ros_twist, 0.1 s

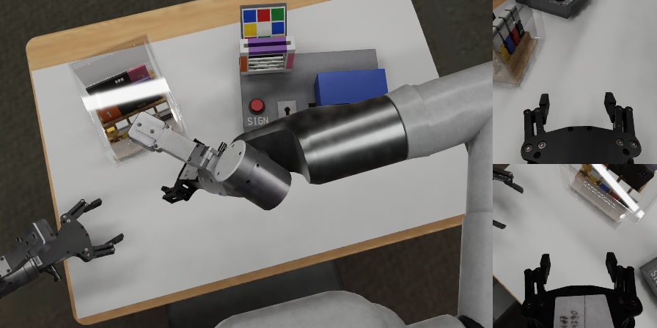R 353 77 169, 36 39 -85, 74 -67 0, 69. L 324 235 66, 30 -89 -34, -95 -32 0, 69. Camera 116 32 1058, 24 -7 -97, -27 -96 0

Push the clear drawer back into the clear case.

finished: true
